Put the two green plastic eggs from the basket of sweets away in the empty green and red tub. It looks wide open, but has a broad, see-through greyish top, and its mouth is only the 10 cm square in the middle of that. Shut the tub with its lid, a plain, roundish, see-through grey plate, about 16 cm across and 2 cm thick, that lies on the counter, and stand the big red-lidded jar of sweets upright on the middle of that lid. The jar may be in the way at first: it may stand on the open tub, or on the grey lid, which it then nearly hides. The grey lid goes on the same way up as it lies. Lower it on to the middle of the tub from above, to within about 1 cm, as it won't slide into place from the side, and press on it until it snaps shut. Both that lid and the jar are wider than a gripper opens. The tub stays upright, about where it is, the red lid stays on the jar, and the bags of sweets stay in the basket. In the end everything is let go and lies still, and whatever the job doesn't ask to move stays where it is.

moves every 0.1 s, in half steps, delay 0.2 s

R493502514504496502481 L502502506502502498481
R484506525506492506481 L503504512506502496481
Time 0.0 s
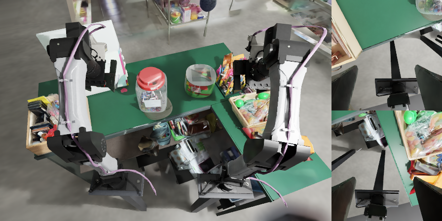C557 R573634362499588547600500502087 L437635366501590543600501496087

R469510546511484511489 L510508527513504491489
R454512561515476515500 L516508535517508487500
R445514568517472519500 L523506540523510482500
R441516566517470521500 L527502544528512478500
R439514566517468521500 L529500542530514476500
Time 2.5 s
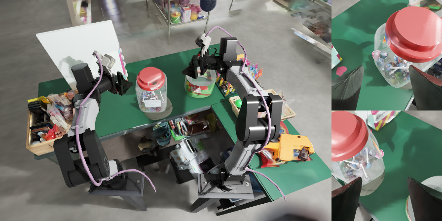C557 R519649408414527544547508588069 L455651390561523576579488440069

R456518469511468511500 L518496471514518497500
R464518471507472509500 L514496475512514499500
R470518474505474508500 L512500477510512499500
R473518478506478506500 L509498481510510499500
R479514481504482504500 L505492484508506501500
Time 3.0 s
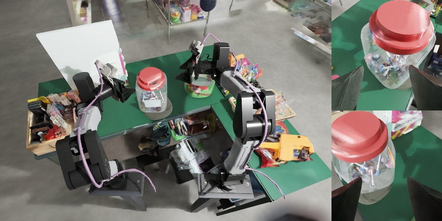C557 R511652405406517529530502595069 L458654386569515570572492431069

R483514483504486504500 L503492488506504500500
R485516485504488504500 L501492490506504500500
R487522485500490502500 L501496490506504500500
R487522487498492502500 L501494492506502500500
R489516489500492502500 L500494494
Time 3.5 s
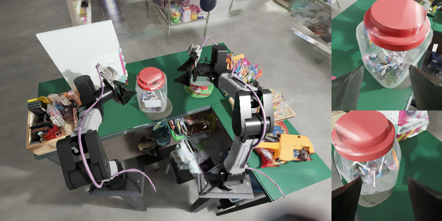C557 R509655403404515524524499597069 L459656384571514569570493429069

R491510489500492502500 L500490494
R491506491500492502500 L500488494
R491504491500492502500 L500488494
R491504491500494502500 L500490494
R491504491500494502500 L500488496
R493504491 L500490496
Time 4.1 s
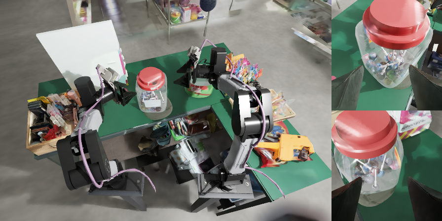C557 R509657403404515523523500597069 L459657384571514569570494429069

R494502494 L500494498
R496502498
hold
hold
hold
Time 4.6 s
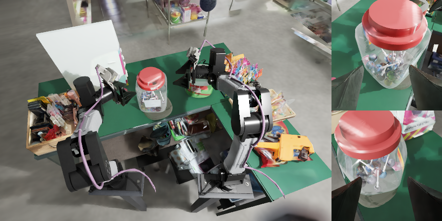C557 R508657402403514521521500598069 L459655383572513569569494428069

hold
R488502497500498498500 L510502505
R478502493 L519504509500498504500
R461504487500496496500 L535510514498496506500
R451506487500496494500 L545514521495494508500
R466506496 L529512520496492506500
R472504500502502494500 L523512520497488508500
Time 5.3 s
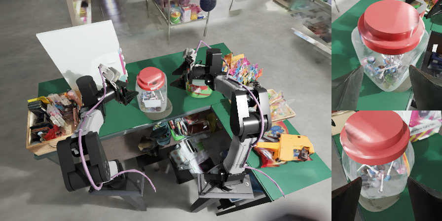C557 R503657399402514516517500599069 L463655384573513567568496427069

R476504504502504494500 L523510520497488508500
R476504502502504494500 L523510518497490508500
R478502502502504496500 L517510515498490506500
R484502505502506496500 L513508515500490506500
R488502505502506496500 L513506513500492506500
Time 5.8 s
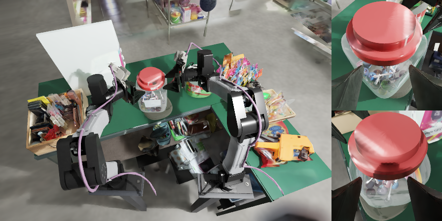C557 R495659396402516513513500599069 L469657386571516569570497428069

R486500499500502498500 L511504509500494504500
R486498493500498498500 L512502505500498502500
R487498491 L512502503
R485492489502496500500 L514498501502502502500
R483486487502494502500 L516492501504504502500
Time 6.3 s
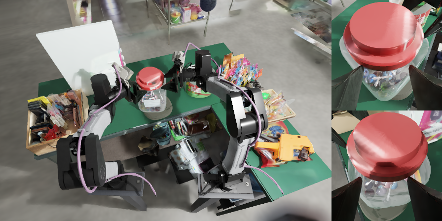C557 R494659396402517514514499599069 L470657387568518571572498431069

R485486487502494502500 L516492499
R485486487502494502500 L516492499504506500500
R485486487502494502500 L516492499504506500500
R485488487502494502500 L516492499502506500500
R485488487502494502500 L516492499502506502500
R485488487502494502500 L516492499504506502500
R485488487502494502500 L516492499504506500500
R487488487502494502500 L514492499502506500500
R487488487502494502500 L514492497502506500500
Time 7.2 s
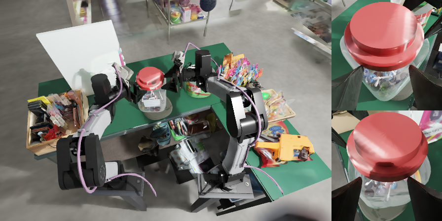C557 R494659397403517515515498599069 L470658387567518572573499432069

R489488485500494502500 L514492497502508500500
R489488485500494502500 L514492497502508500500
R483486479500490502500 L521492493502510498500
R478484472500486504500 L525490490502514498500
R478480474502486504500 L525486492504514498500
R478476474502486504500 L525482492504514498500
R478468476504486504500 L524476494506514498500
R477462478506486506500 L524468496508514499500
R477452480508484507500 L524458498508514499500
R475442482508484507500 L524448502510514499500
R475428484508484507500 L524436504510514499500
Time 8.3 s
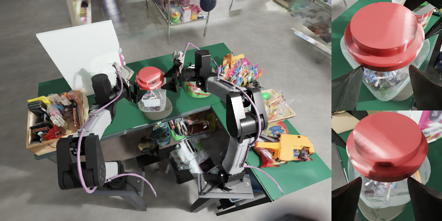C557 R493659397403517515515498599069 L470658388567518572574499432069

R475418486510484507500 L524426506512514499500
R475418486510484507500 L524426504512516499500
R475420484512484507500 L526430502512516499500
R475430482512484507500 L526440498510516499500
R475438480512484507500 L526448496510516499500
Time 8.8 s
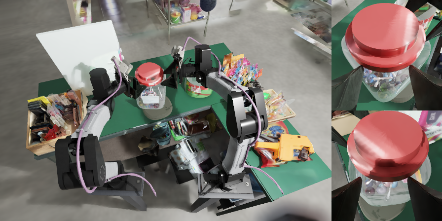C557 R493653398403518515515500599069 L470652390566518573574499433069

R475446478512484507500 L526456494510516499500
R476450476512484507500 L527462492510516499500
R476454476512484507500 L527464492508516499500
R476454476510484507500 L527464492508516499500
R478454476510484507500 L527464492508516499500
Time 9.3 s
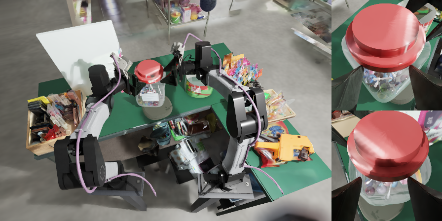C557 R493651399403518515516499599069 L470649391566518573574499433069

R478454476512484507500 L527464492510518499500
R478452476512484507500 L527464492510516499500
R478454476512484507500 L529464492510516499500
R472442472511482509500 L517456487512514499500
R468430466513482509500 L505446482512510499500
R446442466508478507500 L486460471508506499500
R426454469504476506500 L469474462506502500500
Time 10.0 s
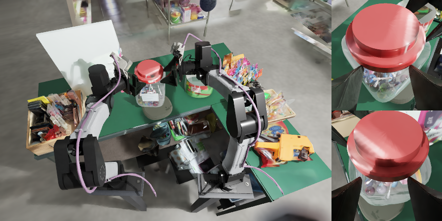C557 R493651399403518515515500599069 L469649390566519573575499433069

R408456472506472506500 L455478459506500500500
R400470469502472504500 L449488456506500500500
R414474470502474504500 L461492459504504498500
R414472468502474504500 L463494459506504498500
R410470466504472506500 L459494459506504498500
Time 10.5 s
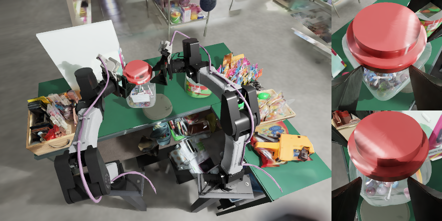C557 R479648396402518506506499600069 L457646386557519580582499442069

R410468466504472506500 L461498459504504498500
R408474464504472506500 L461502459504504498500
R406476461503470508500 L459506459504502498500
R413476460503472508500 L465506461504504498500
R413482456503470508500 L466514464504504498500
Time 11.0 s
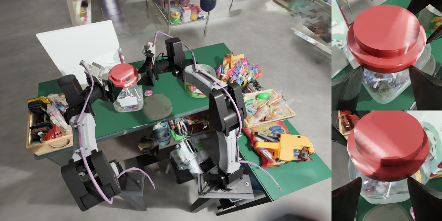C557 R464650393402519495495500600069 L443647381548519586588499452069

R417482454505470508500 L470520466504506496500
R427480455505470508500 L478520468502508496500
R439482458505472508500 L490520475504510496500
R447482460507474511500 L495518482506512498500
R452482463507474511500 L501522484504514496500
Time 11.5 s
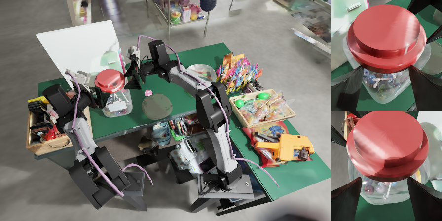C557 R450653390403519485485500599069 L430650376538519591592499461069

R464486463507476511500 L511520489502516494500
R475484462505478508500 L519516489502518494500
R481482463505480508500 L525512490502518494500
R481484461505480508500 L525510490502518494500
R481490461503480508500 L523512490502518494500
